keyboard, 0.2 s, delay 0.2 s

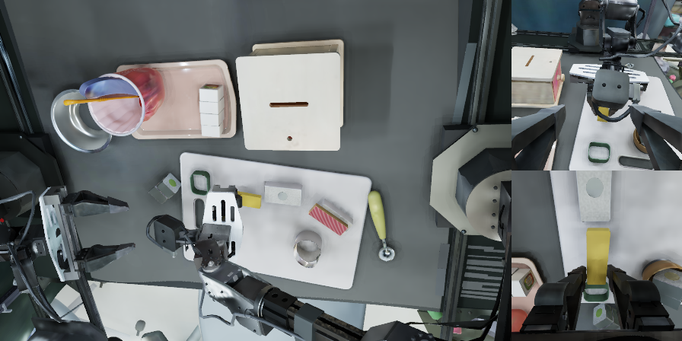R -191 657 -404, -18 98 0, -2 0 -100, 24. L -325 500 -384, 96 28 3, 6 -8 -99, 61. Camera 714, -19 87 -45, 98 22 0

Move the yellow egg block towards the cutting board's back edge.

R> a3 f4 w5 x10
